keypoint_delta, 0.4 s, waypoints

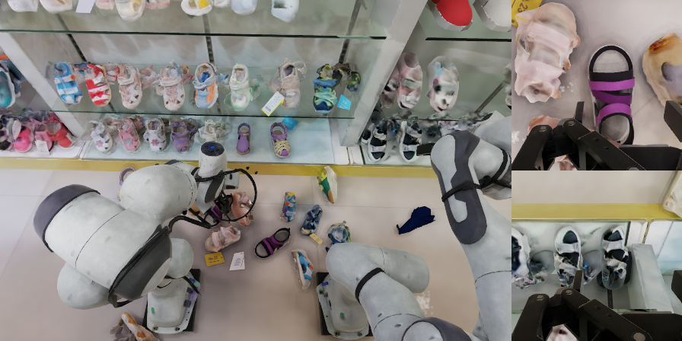R 547 693 510, 2 88 48, -100 0 3, 88. L -158 993 480, -10 99 -6, -69 -3 72, 81. Camera 1108, 0 84 54, 100 0 0

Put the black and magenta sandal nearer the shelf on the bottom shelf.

R500500500500500500500500500 L502569504503504501508498493
